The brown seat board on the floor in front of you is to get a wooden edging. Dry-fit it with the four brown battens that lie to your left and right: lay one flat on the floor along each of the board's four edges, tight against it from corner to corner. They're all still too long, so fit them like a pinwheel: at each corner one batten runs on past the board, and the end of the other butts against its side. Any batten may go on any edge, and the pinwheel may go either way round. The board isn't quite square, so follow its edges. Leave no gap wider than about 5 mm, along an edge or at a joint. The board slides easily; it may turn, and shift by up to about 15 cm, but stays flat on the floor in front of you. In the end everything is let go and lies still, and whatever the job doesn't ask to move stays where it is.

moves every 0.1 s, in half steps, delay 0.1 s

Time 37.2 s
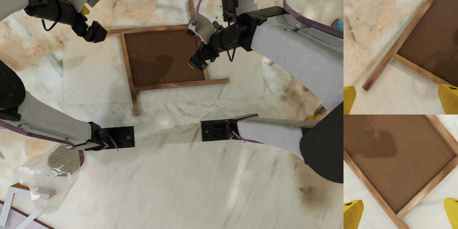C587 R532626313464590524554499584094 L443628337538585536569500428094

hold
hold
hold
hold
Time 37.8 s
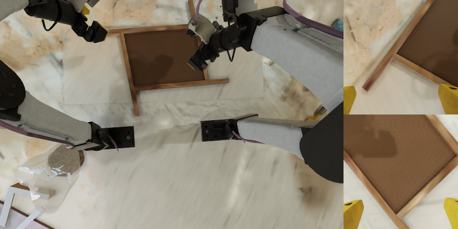C587 R532626313464590524554499584094 L443628337538585536569500428094

done
